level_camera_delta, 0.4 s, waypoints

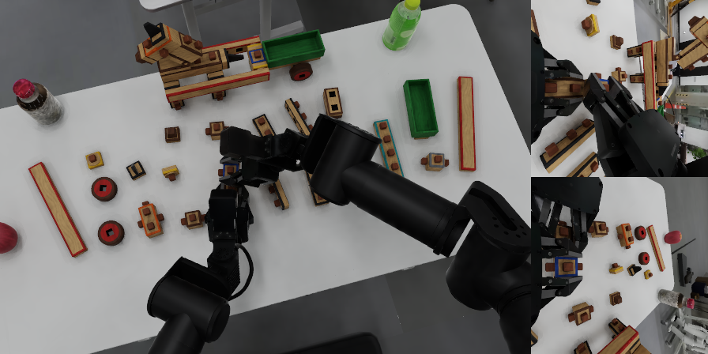R -76 975 295, -69 73 3, 2 -2 100, 31. L -71 1013 262, 1 54 84, 100 -1 -1, 31. Camera 1045, 0 96 28, 100 0 0

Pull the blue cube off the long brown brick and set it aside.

R496487501499497503469 L494504498502499501469
